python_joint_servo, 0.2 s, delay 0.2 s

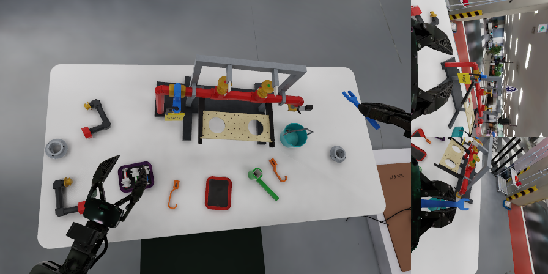R joints -28 -77 12 -102 -103 58 -6, 519 -353 288, 61 39 -69, 25 -92 -30, 14. L joints 37 64 -8 -113 44 -29 4, 419 268 180, 90 -43 -10, -44 -90 -1, 65. Camera 306 191 850, 24 -17 -95, -7 -98 16
right.servo_j([-0.487, -1.349, 0.218, -1.784, -1.806, 1.010, -0.101])
right.gripper.move(0.014)
left.servo_j([0.652, 1.123, -0.133, -1.972, 0.760, -0.505, 0.077])
left.gripper.move(0.065)

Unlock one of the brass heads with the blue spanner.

right.servo_j([-0.400, -1.326, 0.244, -1.721, -1.644, 0.868, -0.001])
right.gripper.move(0.000)
